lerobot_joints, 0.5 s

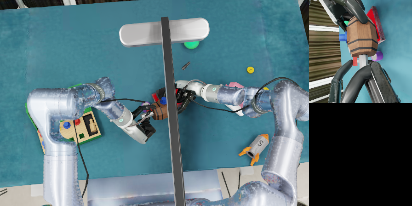R joints 66 -76 -3 -74 -108 27 95, 383 -64 100, -49 82 -30, 85 37 -37, 63, tips -13 87 128, -24 138 147, -25 78 85, -39 80 71, -56 81 63. L joints -107 -74 20 -81 158 37 56, 362 10 118, 81 -28 -52, -53 5 -85, 30, tips 31 92 121, 54 121 140, 40 78 77, 54 79 64, 69 81 54. Camera -60 29 1331, 35 -3 -94, -9 -100 0
{"right_j1.pos": 66.4, "right_j2.pos": -75.9, "right_j3.pos": -3.2, "right_j4.pos": -73.6, "right_j5.pos": -108.0, "right_j6.pos": 27.1, "right_j7.pos": 94.9, "right_grip.pos": 61, "right_thumb_x.pos": -12.6, "right_thumb_y.pos": 87.2, "right_thumb_z.pos": 128.2, "right_index_x.pos": -23.9, "right_index_y.pos": 138.3, "right_index_z.pos": 146.7, "right_middle_x.pos": -24.5, "right_middle_y.pos": 78.0, "right_middle_z.pos": 84.7, "right_ring_x.pos": -39.0, "right_ring_y.pos": 79.9, "right_ring_z.pos": 70.7, "right_little_x.pos": -56.3, "right_little_y.pos": 80.7, "right_little_z.pos": 62.9, "left_j1.pos": -106.6, "left_j2.pos": -74.0, "left_j3.pos": 20.2, "left_j4.pos": -81.0, "left_j5.pos": 157.8, "left_j6.pos": 37.1, "left_j7.pos": 56.4, "left_grip.pos": 29, "left_thumb_x.pos": 31.4, "left_thumb_y.pos": 92.3, "left_thumb_z.pos": 121.3, "left_index_x.pos": 54.0, "left_index_y.pos": 121.1, "left_index_z.pos": 140.5, "left_middle_x.pos": 40.0, "left_middle_y.pos": 78.0, "left_middle_z.pos": 77.0, "left_ring_x.pos": 53.9, "left_ring_y.pos": 78.9, "left_ring_z.pos": 64.4, "left_little_x.pos": 69.1, "left_little_y.pos": 81.3, "left_little_z.pos": 53.7}

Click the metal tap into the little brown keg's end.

{"right_j1.pos": 66.4, "right_j2.pos": -76.1, "right_j3.pos": -2.5, "right_j4.pos": -74.3, "right_j5.pos": -107.9, "right_j6.pos": 28.1, "right_j7.pos": 94.7, "right_grip.pos": 16, "right_thumb_x.pos": -12.8, "right_thumb_y.pos": 86.6, "right_thumb_z.pos": 128.9, "right_index_x.pos": -23.9, "right_index_y.pos": 138.3, "right_index_z.pos": 146.7, "right_middle_x.pos": -24.5, "right_middle_y.pos": 78.0, "right_middle_z.pos": 84.6, "right_ring_x.pos": -39.0, "right_ring_y.pos": 79.9, "right_ring_z.pos": 70.7, "right_little_x.pos": -56.3, "right_little_y.pos": 80.7, "right_little_z.pos": 62.9, "left_j1.pos": -106.5, "left_j2.pos": -73.4, "left_j3.pos": 20.3, "left_j4.pos": -81.6, "left_j5.pos": 157.7, "left_j6.pos": 37.2, "left_j7.pos": 56.7, "left_grip.pos": 0, "left_thumb_x.pos": 31.5, "left_thumb_y.pos": 92.2, "left_thumb_z.pos": 121.4, "left_index_x.pos": 54.0, "left_index_y.pos": 120.7, "left_index_z.pos": 140.4, "left_middle_x.pos": 39.9, "left_middle_y.pos": 78.1, "left_middle_z.pos": 76.8, "left_ring_x.pos": 53.9, "left_ring_y.pos": 78.9, "left_ring_z.pos": 64.4, "left_little_x.pos": 69.1, "left_little_y.pos": 81.3, "left_little_z.pos": 53.7}
